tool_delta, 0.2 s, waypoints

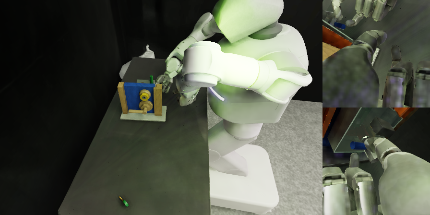R -47 742 839, -48 6 -87, -15 -99 2, 22, tips -49 -75 197, -46 -103 196, -29 -73 101, -9 -76 96, 11 -84 87. L 85 719 799, -31 41 85, 55 81 -19, 20, tips -43 82 194, -43 110 193, -23 80 98, -2 81 92, 15 86 84. Camera 826, 0 72 70, 100 0 0

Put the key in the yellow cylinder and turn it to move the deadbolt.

R500500494500500500503t500499500i500500500 L500500500500500500501m500500500
